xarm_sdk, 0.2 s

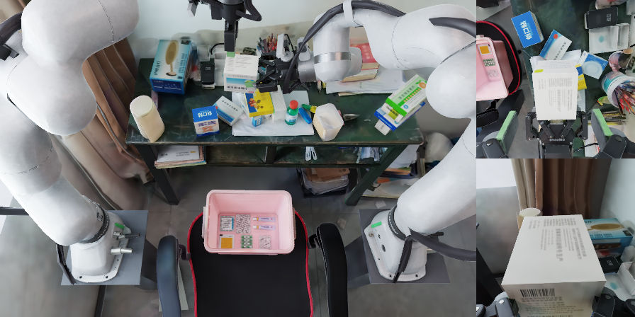R 459 -2 233, 11 95 -30, 99 -11 0, 76. L 462 44 361, 0 1 -100, 99 -10 0, 90. Camera -264 27 1083, 44 0 -90, 0 -100 -1
right.set_servo_cartesian([458.6, -2.3, 232.5, 179.4, -72.8, 84.3])
right.set_gripper_position(710)
left.set_servo_cartesian([462.1, 44.0, 360.9, -179.8, -0.4, 84.0])
left.set_gripper_position(845)

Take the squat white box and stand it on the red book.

right.set_servo_cartesian([458.4, -2.3, 232.4, 179.0, -72.8, 84.7])
right.set_gripper_position(330)
left.set_servo_cartesian([461.1, 40.1, 353.1, -179.6, -0.6, 83.9])
left.set_gripper_position(850)
